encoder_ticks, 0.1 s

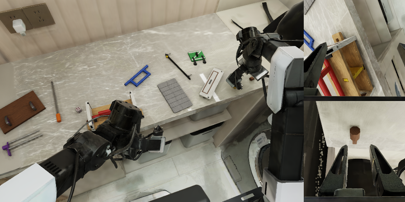R joints -17 135 -117 52 -26 -122, 440 -539 45, 11 -51 -85, 98 21 0, 31. L joints -51 116 -88 24 3 73, 315 -27 97, 35 -44 -83, -76 39 -52, 99. Camera 81 10 675, 49 -16 -85, -31 -95 0
1859,3580,716,2636,1750,656,31,1469,3369,1043,2320,2080,2880,99

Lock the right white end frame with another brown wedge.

1843,3587,767,2581,1747,644,30,1469,3369,1043,2320,2080,2880,99
